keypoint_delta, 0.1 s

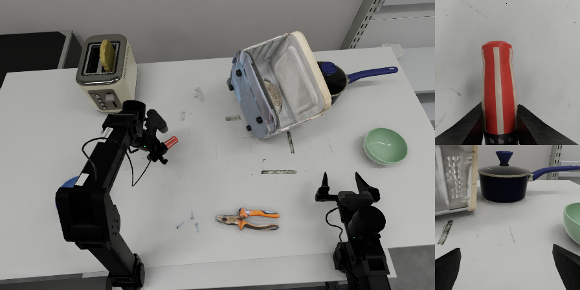R 362 780 303, 6 17 98, 100 -5 -5, 88. L -197 789 405, 31 92 23, 62 -2 -78, 28. Camera 857, -2 88 47, 100 2 0

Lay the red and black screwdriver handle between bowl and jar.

L463503497488500515508500485
